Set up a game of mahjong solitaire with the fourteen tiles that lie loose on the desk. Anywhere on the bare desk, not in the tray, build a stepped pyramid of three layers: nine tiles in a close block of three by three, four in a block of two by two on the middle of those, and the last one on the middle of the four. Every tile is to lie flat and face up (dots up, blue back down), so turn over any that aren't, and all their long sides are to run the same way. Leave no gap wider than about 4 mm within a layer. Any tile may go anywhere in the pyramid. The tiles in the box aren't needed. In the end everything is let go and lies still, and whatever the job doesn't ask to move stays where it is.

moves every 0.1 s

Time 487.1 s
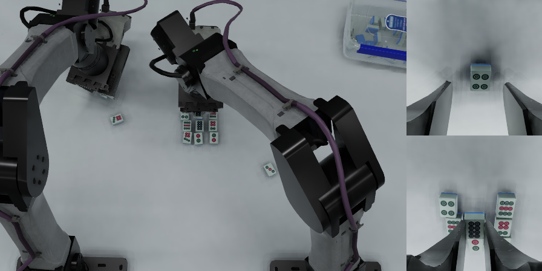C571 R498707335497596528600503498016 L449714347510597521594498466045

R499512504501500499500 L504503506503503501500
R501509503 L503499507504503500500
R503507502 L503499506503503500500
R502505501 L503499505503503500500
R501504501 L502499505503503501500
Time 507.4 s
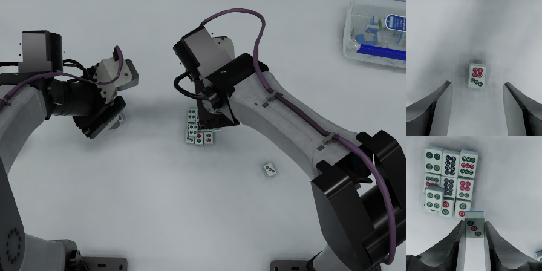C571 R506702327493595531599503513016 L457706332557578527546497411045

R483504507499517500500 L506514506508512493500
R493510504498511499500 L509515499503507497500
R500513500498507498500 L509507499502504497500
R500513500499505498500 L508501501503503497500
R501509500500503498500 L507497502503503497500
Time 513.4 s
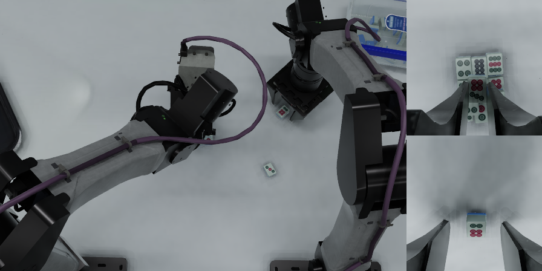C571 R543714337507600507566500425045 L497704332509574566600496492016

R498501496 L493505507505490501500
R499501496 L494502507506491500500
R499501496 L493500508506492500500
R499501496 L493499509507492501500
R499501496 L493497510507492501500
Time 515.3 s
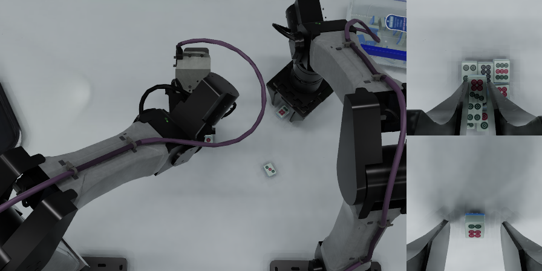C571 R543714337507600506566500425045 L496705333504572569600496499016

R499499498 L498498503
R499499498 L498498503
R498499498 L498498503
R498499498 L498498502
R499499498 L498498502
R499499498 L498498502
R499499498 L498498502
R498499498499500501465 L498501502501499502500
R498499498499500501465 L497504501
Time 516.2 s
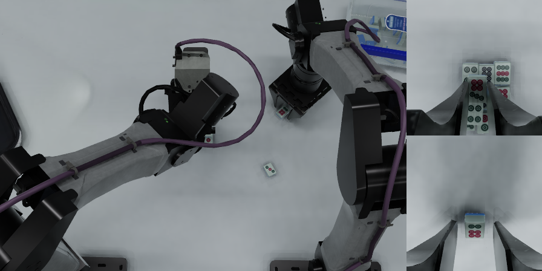C571 R543714337507600506566500425032 L496705334503571570600496499016

R499499498499500501478 L498507500499500503500
R499499498499500501495 L498510499498500503500
R499499498499500501495 L498510499498500503500
R499499498499500501495 L498508499498500503500
R499484496499500501504 L499504499
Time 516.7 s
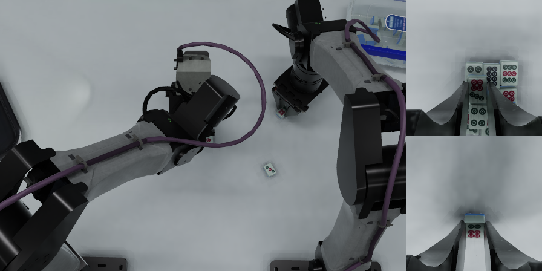C571 R543714337507600506566500425016 L495709333501573568600499500016

R500469494 L499502500
R500459496501500501500 L499500500500500501514
R499451502504500501500 L499500500500500501507
R499455505505500501500
R499464505505500501500
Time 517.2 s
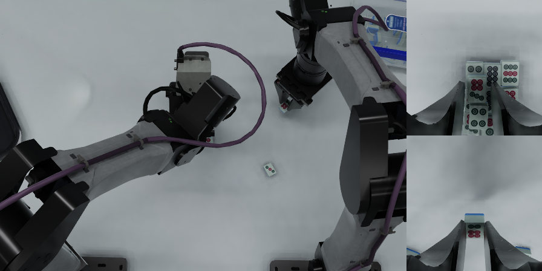C571 R543705337507600506566500425016 L495709333501573568600499500023

R497481504503496500500 L501488502502500498500
R494493506503492500500 L503476504505500495500
R481493506503484500500 L491477499502505498500
R470492505504477500500 L478478495498509501500
R457492505505470500500 L453479492497511502518
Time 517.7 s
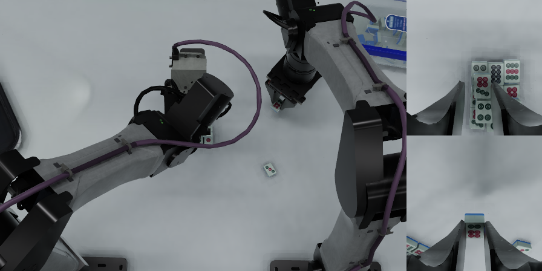C571 R537704336507599508576500435016 L491705334503572570600498498026

R450494505505467500500 L433483492495512503518
R444495505505465502500 L421485496499509502511
R440495504505465505500 L424485502503507499500
R439494504505465506500 L448489501503507499500
R438493504505465507500 L471490503503508498500
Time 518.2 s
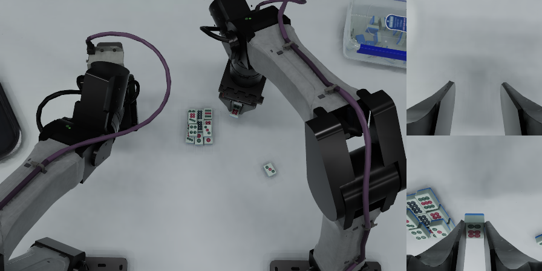C571 R514704334500599511596503472016 L458702333497573569600501503040

R447494501503469505500 L493487505504510498500
R456495497501473502500 L498485505505509497500
R476501501502481499500 L499492503503505497500
R492508504504487497500 L502500501501501498500
R500510505503495497500 L504502500
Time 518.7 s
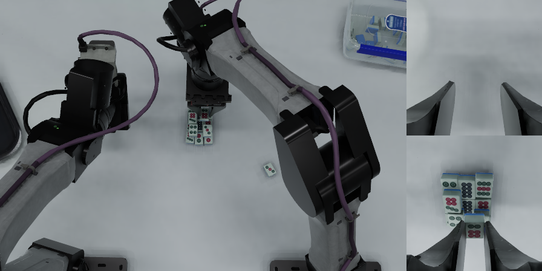C571 R501704333496599511600505497016 L456701334499573569600501500040

R500512505503500497500 L505501501
R501509506503501498500 L504500502501502498500
R501507505503500498500 L504499502501502498500
R500504506503500499500 L504498502501502498500
R499503506503500499500 L504498502501502498500
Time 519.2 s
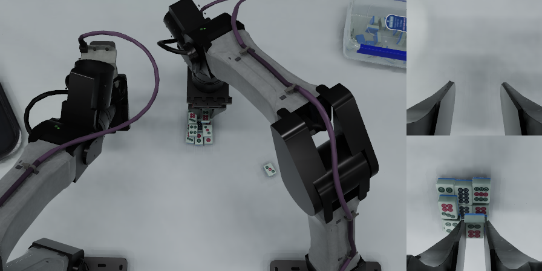C571 R501706333496599511600504498016 L456702334499573568600501500040

R500503506503500498500 L504498502501502498500
R500502506503500498500 L504498502501502498500
R500502505503500498500 L504498502501502498500
R499502505 L504498502501502498500
R499502505 L504498502501502498500
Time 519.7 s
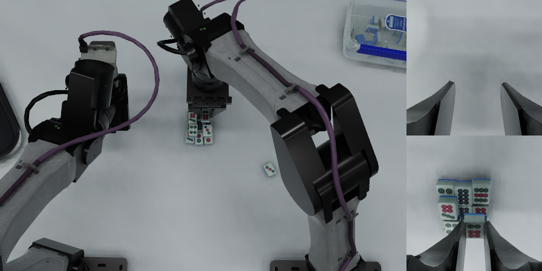C571 R501707333497599511600504498016 L456702334499573568600501500040

R499502505 L504498501501502498500
R500502505 L503499501
R500502506 L502499500
R500502505
R499502504
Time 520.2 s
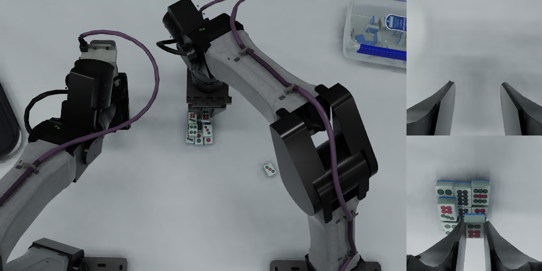C571 R502707333497599512600503498016 L456701334500572569600500500040

R499502504
R499501504
R499502504
R499502504
R499502504
R499501504
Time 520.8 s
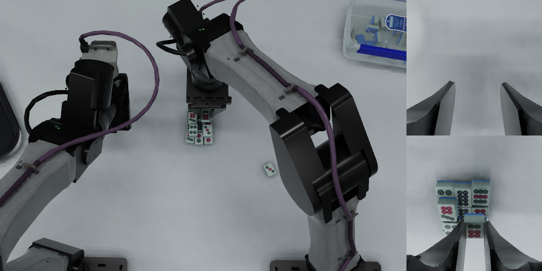C571 R502707333498599512600503498016 L456701334501573569600500499040

R499501504
R499501503
R499501503
R500500503
R500500503
R500503503
R500506503500500499500
R500510502499500499500
R501513501498500498500
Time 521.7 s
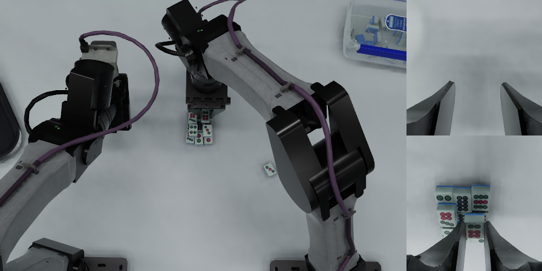C571 R501709333499599511600502498016 L457701334501573569600500499040

R501511501498500498500
R501509500
R501505501
R500502502
R500502502500500500514
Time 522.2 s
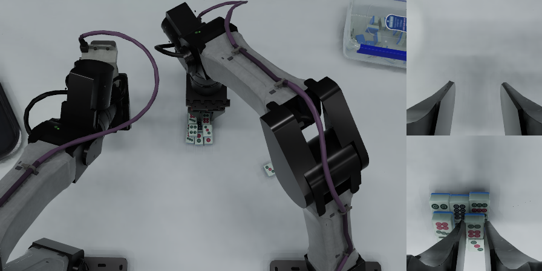C571 R502711333500600509600500498016 L457701334501572569600500499040

R501502502500500500507
R501502501
R500501502
hold
hold
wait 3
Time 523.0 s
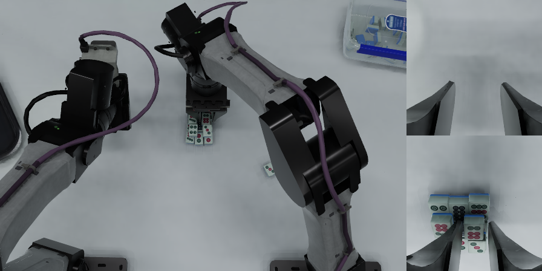C571 R502712333500600509600500498023 L457701334501572569600500499040

R499488504504500502500
R497475507507500504500
R499467506508500503500
R500458506508500502500
R498454513516501502540
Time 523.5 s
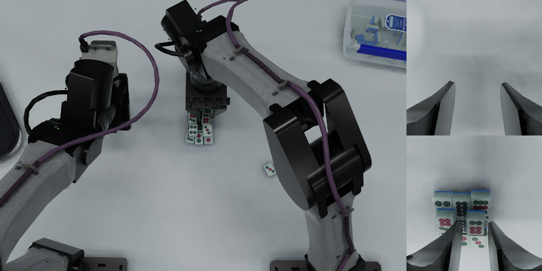C571 R501710334499599511600501498023 L457701334501572569600500499040

R496454518524501502540
R493457520533503503537
R490461521540504504514
R490465521544505505508
R489465524547507506500
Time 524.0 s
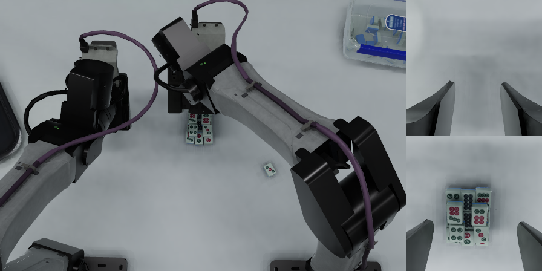C571 R500701335500589545600501499075 L457701334501572569600500499040

R490462523549507507500
R489458523550507507500
R490454521550507508500
R490451519550507509500
R493456515549507508500
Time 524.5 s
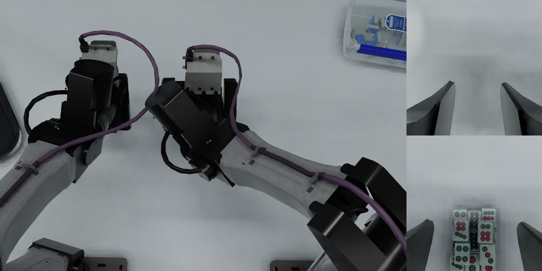C571 R499700335500558581600501499075 L457701334501572569600500499040

R494460512547507507500
R495461508544507508500
R495462505541506509500
R497474502533505509500
R499482500526503509500
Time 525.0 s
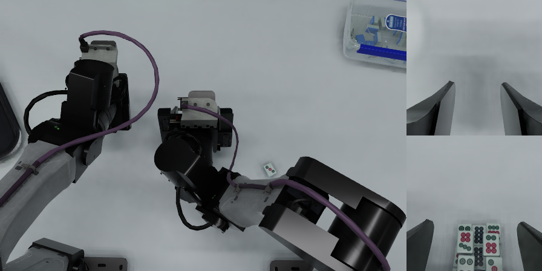C571 R497700333500522597600501500075 L457701334501572569600500499040

R500493502517502506500
R500504503511502503500
R499505503507501501500
R500505501505501500500
R500499499504501503500
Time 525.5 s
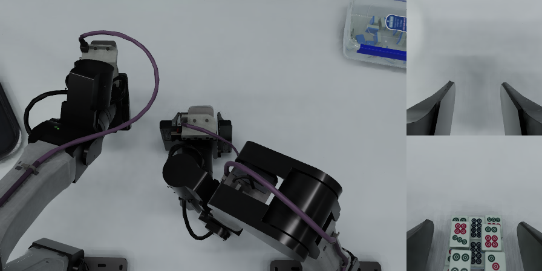C571 R498708333501516599600498499075 L457701334501572569600500499040

R501498497503502505500
R501496498503502505500
R501494498503502505500
R501492499503501505500
R500491499503501505500
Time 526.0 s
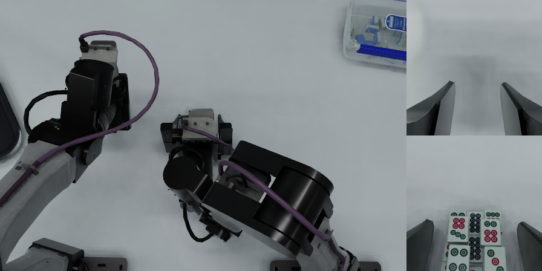C571 R498709333502516599600498499075 L457701334501572569600500499040

R500492500503501505500
R499491500503501505500
R499491500503501505500
R499492500503501505500
R499492500503501505500
R499492500503501505500
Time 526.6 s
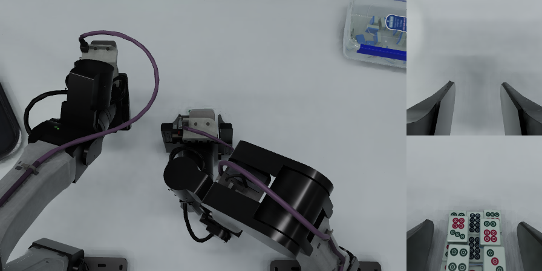C571 R498709333502516599600498499075 L457701334501572569600500499040

R499492500503501505500
R500492500502501504500
R500493500502501504500
R500494499502501503500
R500494499502501503500
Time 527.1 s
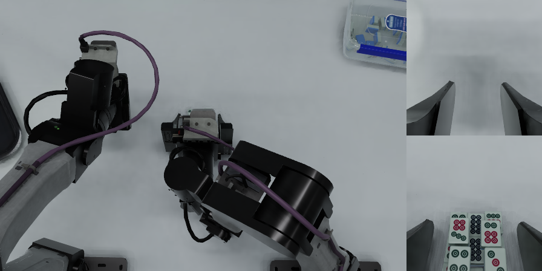C571 R498709333502515599600500498075 L457701334501572569600500499040

R500494499502501503500
R500494500502501503500
R500494500
R500494500
R500494500
R500494500
R500495499
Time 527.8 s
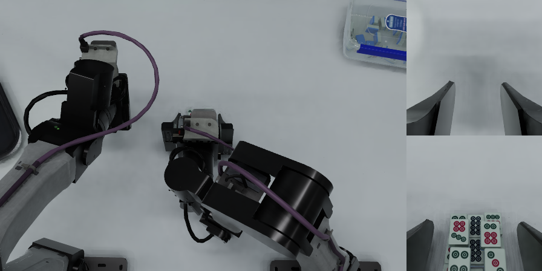C571 R498708333502514599600501498075 L457701334501572569600500499040

R500496499
R499497500
R499497500
R500498500
R500498500
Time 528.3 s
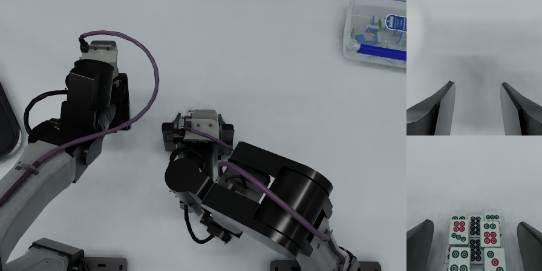C571 R498708333502513599600502497075 L457701334501572569600500499040

R499498500500500500474
R499498500500500500474
R499498500500500500484
hold
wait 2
R499498500500499500490
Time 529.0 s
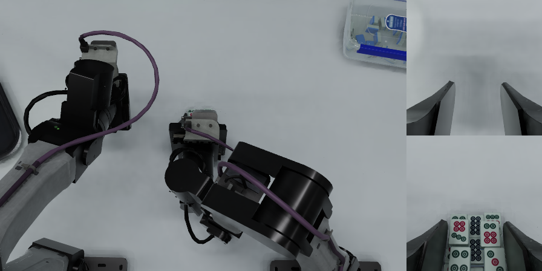C571 R498708333502513599600502497048 L457701334501572569600500499040

R499498500500499500490
R500498500500499500493
R500498500
R500498500
R499498500
R499498500500499500495
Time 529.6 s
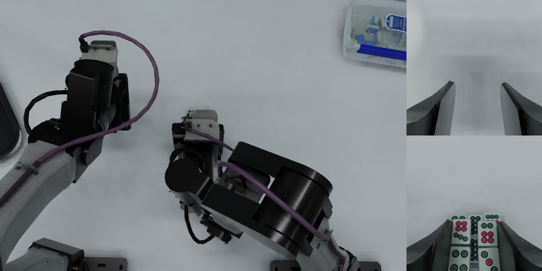C571 R498708333502513599600502497040 L457701334501572569600500499040

R499498501500500500495
hold
hold
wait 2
R499498501500499500494
R499498501500499500494
